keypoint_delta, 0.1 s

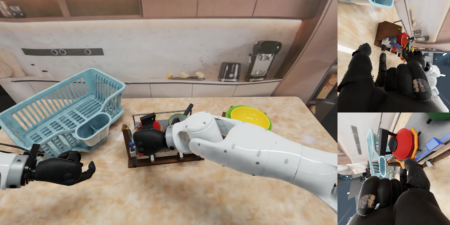R -72 524 380, -5 82 57, 100 2 6, 11, tips 2 -140 180, -3 -158 180, -10 -140 106, 3 -137 95, 18 -130 87. L -271 515 287, 1 82 58, 100 0 -1, 34, tips -9 132 183, -6 177 181, -15 141 92, 4 140 85, 17 139 82. Camera 692, -1 71 70, 100 1 0

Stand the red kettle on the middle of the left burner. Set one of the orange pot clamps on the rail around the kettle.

R500500500511500501489500499t499500500i500500500 L500500500505500500496500500t500500500i500500500
